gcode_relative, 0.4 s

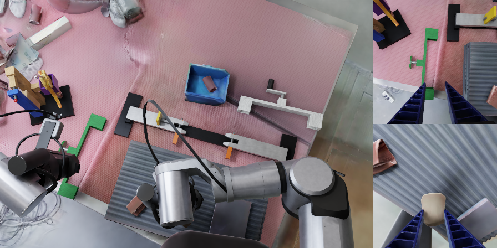R 213 37 111, -1 -1 -100, 59 -81 0, 38. L 310 354 188, 44 -2 -90, -5 -100 0, 36. Camera 137 17 1105, 31 4 -95, 13 -99 0

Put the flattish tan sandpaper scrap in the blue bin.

T1 G91 G1 X44.5 Y-4.9 Z26.8 A3.0 B-4.9 C-1.8 S0.0
T2 G91 G1 X0.0 Y0.0 Z0.0 A0.0 B0.0 C0.0 S37.0
